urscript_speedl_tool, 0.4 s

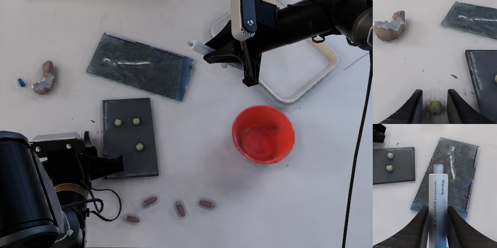R 82 591 402, -77 63 4, 2 -4 100, 16. L -153 689 268, -8 49 87, 100 0 9, 24. Camera 704, 6 91 40, 100 -6 0

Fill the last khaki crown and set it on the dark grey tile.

speedl(in_tool([0.000, 0.000, 0.000, 0.00, 0.00, 0.00]), a=5) # right
rq_move(255) # right
speedl(in_tool([-0.001, 0.000, 0.000, 0.02, 0.01, 0.00]), a=5) # left
rq_move(245) # left
